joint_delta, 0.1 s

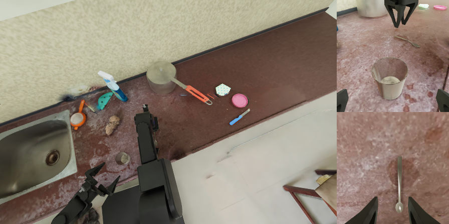R joints -24 12 6 -58 -15 -6 81, 570 -291 68, 1 0 -100, -13 -99 0, 35. L joints -5 -6 -31 77 -5 -20 5, 422 -59 92, 59 -76 -28, -79 -62 0, 99. Torso joints 0. Base. Camera 351 -361 773, 37 -7 -92, -29 -95 -5

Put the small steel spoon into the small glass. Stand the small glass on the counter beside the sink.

R498501501507501505488501 L504500499491500500506500 B500500500
